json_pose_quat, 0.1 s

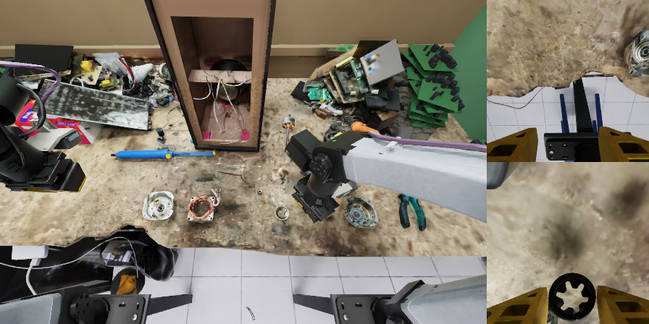R 228 -176 38, -6 -4 -100, -86 -51 7, 29. L 228 356 181, -1 0 -100, 0 -100 0, 37. Camera 52 -8 556, 53 0 -85, 0 -100 0
{"right": {"position": [0.228, -0.176, 0.038], "rotation": [0.030, 0.868, -0.496, -0.016], "gripper": 0.029}, "left": {"position": [0.228, 0.356, 0.181], "rotation": [0.001, 1.000, 0.002, -0.003], "gripper": 0.037}}

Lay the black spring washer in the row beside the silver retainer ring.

{"right": {"position": [0.230, -0.184, 0.034], "rotation": [0.008, 0.866, -0.499, -0.005], "gripper": 0.000}}
